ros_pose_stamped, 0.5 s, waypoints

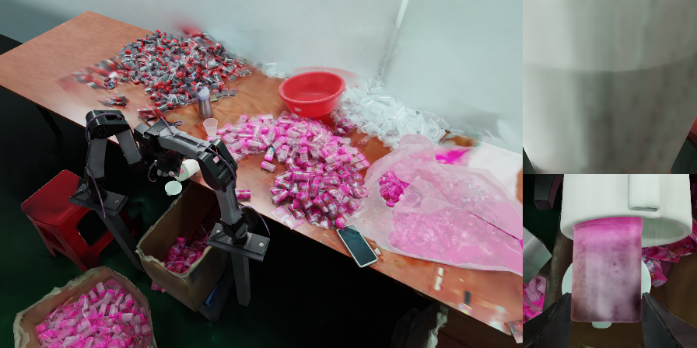R 113 -10 169, 38 5 -93, 6 -100 -3, 37. L 237 -17 66, 3 -100 -9, -60 5 -80, 63. Camera -550 -580 1155, 60 19 -78, 31 -95 0
right_pose: {position: {x: 0.1127, y: -0.0099, z: 0.1686}, orientation: {x: -0.981, y: -0.025, z: -0.192, w: 0.018}}
right_gripper: {position: 0.0366}
left_pose: {position: {x: 0.2368, y: -0.0167, z: 0.0657}, orientation: {x: 0.245, y: -0.695, z: 0.645, w: 0.204}}
left_gripper: {position: 0.0629}

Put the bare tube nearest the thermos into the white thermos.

right_pose: {position: {x: 0.1250, y: -0.0191, z: 0.1504}, orientation: {x: -0.981, y: -0.040, z: -0.188, w: 0.008}}
right_gripper: {position: 0.0304}
left_pose: {position: {x: 0.2368, y: -0.0167, z: 0.0658}, orientation: {x: 0.246, y: -0.694, z: 0.645, w: 0.205}}
left_gripper: {position: 0.0222}
